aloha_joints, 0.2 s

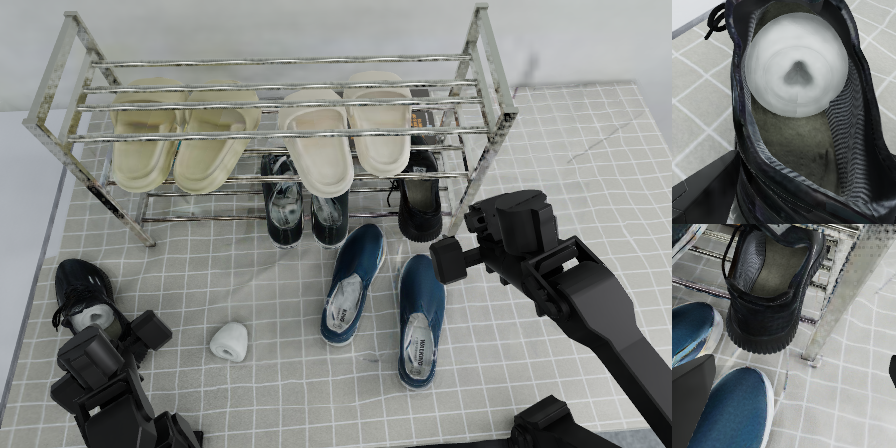R joints 24 63 63 -45 10 3, 296 -195 222, 70 13 -70, 27 -96 8, 86. L joints 31 27 11 -25 -6 -8, 176 426 72, 59 49 -65, 66 -75 3, 64. Camera -20 37 864, 47 -2 -88, -4 -100 0
[0.547, 0.465, 0.195, -0.437, -0.111, -0.132, 0.75, 0.420, 1.102, 1.102, -0.790, 0.166, 0.048, 1.00]

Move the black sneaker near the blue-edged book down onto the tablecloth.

[0.552, 0.464, 0.181, -0.423, -0.108, -0.132, 0.28, 0.420, 1.102, 1.102, -0.790, 0.166, 0.048, 1.00]
